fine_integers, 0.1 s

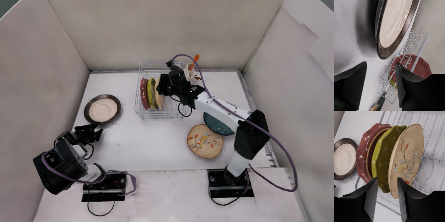R 410 23 231, 75 48 -46, 33 -87 -37, 33. L 280 381 56, 87 -5 -49, 50 7 87, 47. Camera -105 8 852, 52 -2 -86, -3 -100 0
41030,2278,23107,-23186,-1673,-12446,3275,28008,38099,5637,15281,15915,8363,4712

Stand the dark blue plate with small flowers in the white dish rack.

37296,-390,20557,-25017,-2572,-11674,3874,28014,38102,5638,15281,15917,8363,4712
